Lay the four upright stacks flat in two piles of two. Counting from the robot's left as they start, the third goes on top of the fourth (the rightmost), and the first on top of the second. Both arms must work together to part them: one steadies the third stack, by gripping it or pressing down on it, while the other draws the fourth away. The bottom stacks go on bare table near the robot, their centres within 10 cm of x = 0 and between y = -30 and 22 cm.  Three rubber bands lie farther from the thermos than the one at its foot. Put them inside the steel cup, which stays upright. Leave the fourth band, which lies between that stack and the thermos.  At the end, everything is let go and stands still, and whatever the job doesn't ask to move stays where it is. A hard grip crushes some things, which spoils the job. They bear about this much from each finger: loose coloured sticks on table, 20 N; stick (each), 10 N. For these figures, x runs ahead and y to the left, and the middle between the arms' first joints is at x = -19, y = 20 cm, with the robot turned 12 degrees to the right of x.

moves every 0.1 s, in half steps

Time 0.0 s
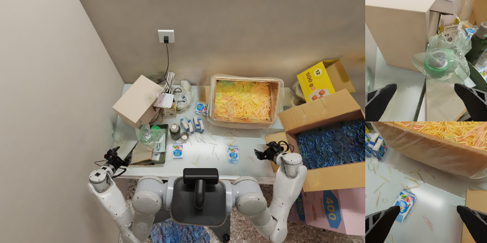C570 R612785314477581553593502537083e601759212 L410789313529561574594498465083e442763205

R489506509500494504469 L512496505502504498460
R477512517502488506469 L527492508502508498460
R454522535505476514481 L553484519504516496460
R437532548505468520500e542488533 L574476528506522494460e480490499
R418540563505460524500e555484553 L594470534507526492464e472490504
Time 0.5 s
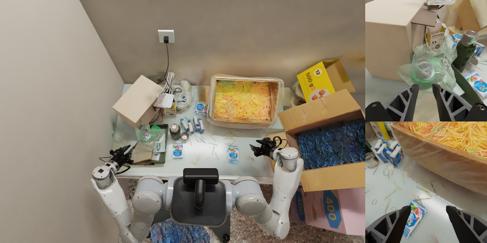C570 R601790323458575550583510555053e605759219 L422785318541556572589495454011e439762207

R410552564503454524500 L606470536505530492481
R402552566503464520500 L613466539507532490500
R400548564501476516500 L611464539509532489500
R389544557500494504500e487528549 L610468537507532492500
R387544549500512494500e466536526 L610470537505532492500e455506547
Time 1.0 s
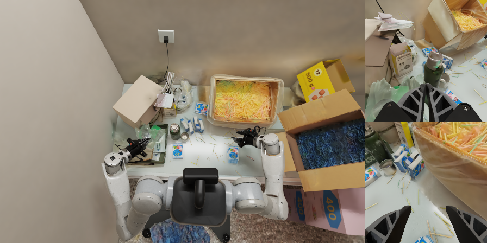C570 R576803339442570542570516569053e606764234 L451777328564548560572492431000e432765215

R376540536497524488500 L609484539502528496500e453506555
R376538534495532484500 L605500540496522500500
R370532534495534484500 L605518542488518505500
R370532534497536484500 L603532542485516511500
R380532535495532486500e219536521 L599542542483514513500
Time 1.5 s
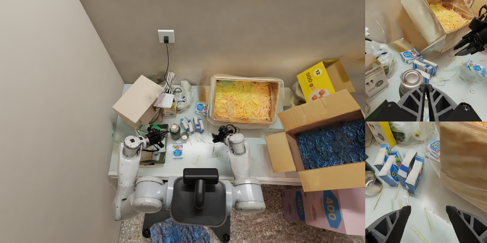C570 R550814347467578553588505547053e576779238 L478781338571555544559487420000e423768233

R421524525495524490500e311512518 L558524525489508509500e490508565
R439510512496512498500e392498511 L516506507
R474498504
hold
hold
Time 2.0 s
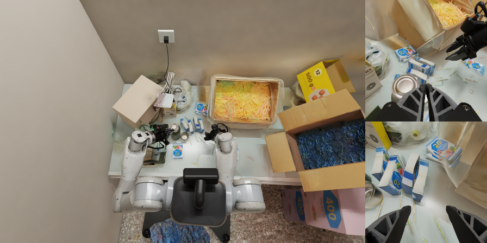C570 R541816350474580554592504539053e554780239 L482783341571558540557486419000e422769241

hold
R498504500502498502500 L508508507498500504500
R494506500506496502500 L519514515498500508500
R488514501510492503500e465492484 L538526530495500514500
R482520503514488505500e463490480 L553536541491500521500
R490518499508494504500e493496486 L536520526497502512500e507504552
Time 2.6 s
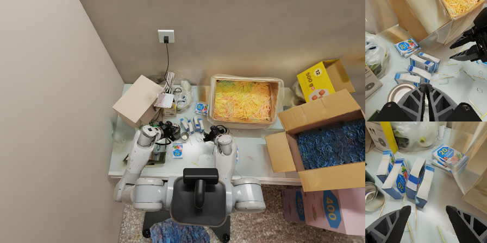C570 R539818351468574559589502546053e549779237 L490789347563568538559490420000e422769253

R500510496e518502493 L512504507e501500514
R490514503504504500500 L534528526497502510500
R488512503 L536524524495500512500
R490508497e500498494 L516506507494498506500e423428555
Re520502497 L492502500496498506500e446448527
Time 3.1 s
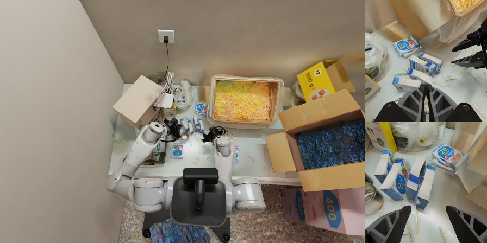C570 R538820351469573561590502544053e549779235 L495793351559572536560491420000e415762264

R488514505506502502500 L532524524495502516500
R488514503506502500500e495496488 L536524524495500514500e489458579
R492510495e511500491 L507512514499500510500e494478536
Re524504497 L498502502e500498504
R490508505502510500500 L532528524495504510500
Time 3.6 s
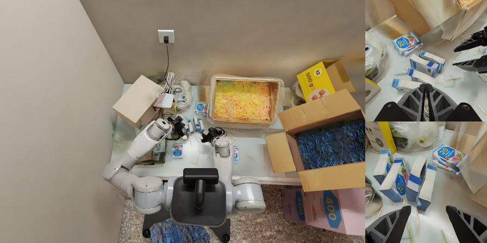C570 R536822352471571564591500541053e552779233 L500797354553578534560494420000e413755275

R490508505502510500500e486496493 L532528524495504510500e514474565
R488506497e510500495 L511506511e504486528
Re524504499 L496500502e498496502
R490510503500510500500 L532526524497504512500
R490510503500510500500e486496495 L532526524497504512500e528478560
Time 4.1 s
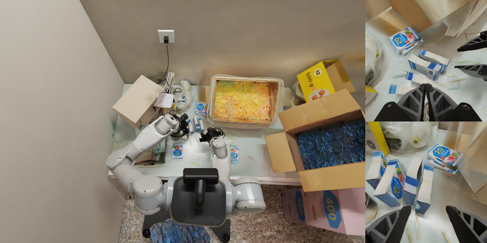C570 R535824353475571566594500535053e550779233 L506802359548582530558496419000e417750287

R486508499500508502500 L538540534499514512500
R498506500e500500496 L518536527498510508500e527482542
R494504498e512502499 L509512509e511490517
R496506500498506498500 L520532527498510508500
R496504500 L540566538498524508500
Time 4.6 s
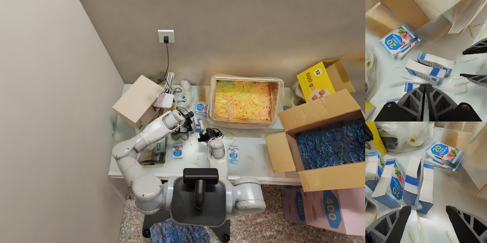C570 R534825353479571567595500530053e550778232 L513811365546586524548499412000e424747298

R492500500 L541578542500528506500
L520568535500518504500
L521550523500510502500
L515534513e529494518
L514520505e519494513
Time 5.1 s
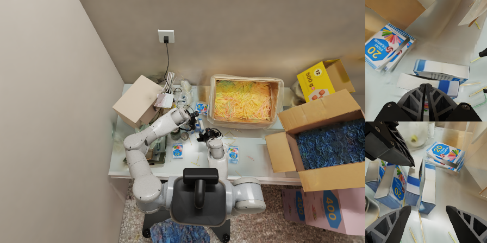C570 R533825353479571567596500530053e549778232 L520824371547587518537500407000e436745306

L506506506
L504502500
hold
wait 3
L502502500
L502506502
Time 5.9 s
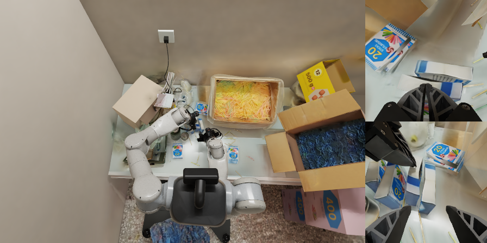C570 R533825353479571567596500530053e549778232 L520825372546587519537500407000e437745307

L500508504
L500500500
L500500500
hold
hold
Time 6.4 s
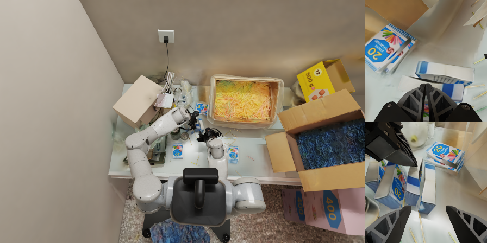C570 R533825353479571567596500530053e549778232 L520825372546587519537500407000e438745307

L500504500
L500506500
L500504500
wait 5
L500502498
hold
hold
hold
L500512500
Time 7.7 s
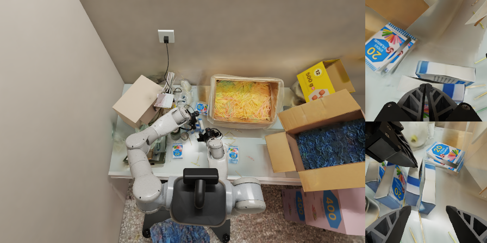C570 R533825353479571567596500530053e549778232 L520826372546587519537500407000e438745307

L500514500
L498510498
L496504500
L496504498
L496504498
L496504498
L496504498
L498504498
L498504498
L496504498
L496504498
L498504498
L498504498
R500504504 L496504498
R498510508 L496504498
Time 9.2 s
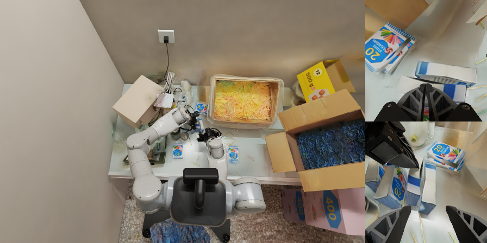C570 R533825353479571567596500530053e549778232 L521827373547586519537500407000e439745307

R498506508e508504507 L498504498e500502498
R497514514 L498504498
R493524520 L496502498
R491528525 L496502498
R497516514e507504516 Le498500500
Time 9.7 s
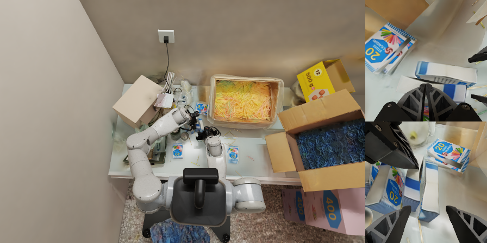C570 R531830358479571567596500530053e549779237 L521827373547586519537500407000e439745307

R497514514
R497516514
R495512512
R498504506500500502460
R500502504500500502460
